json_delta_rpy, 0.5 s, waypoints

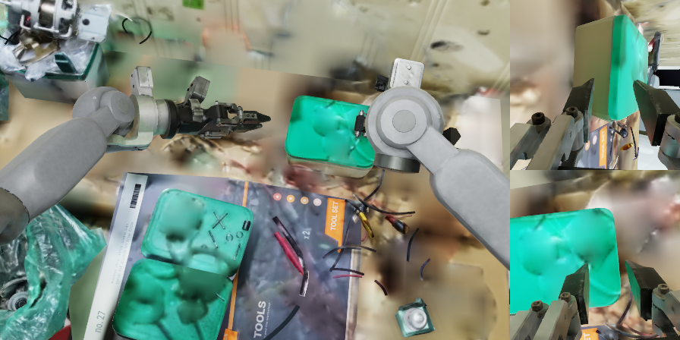R 613 -166 140, 47 -6 -88, -13 -99 0, 35. L 644 39 86, 27 -87 -42, -6 -45 89, 34. Camera 115 16 1010, 42 3 -91, 6 -100 0

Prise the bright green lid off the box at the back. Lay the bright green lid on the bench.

{"right": {"position": {"x": 25.2, "y": -4.8, "z": -48.3}, "rotation": {"roll": 0.1, "pitch": 0.0, "yaw": -0.2}, "grip": 0.00}, "left": {"position": {"x": 16.1, "y": -43.9, "z": -15.4}, "rotation": {"roll": -2.3, "pitch": 0.1, "yaw": -0.5}}}
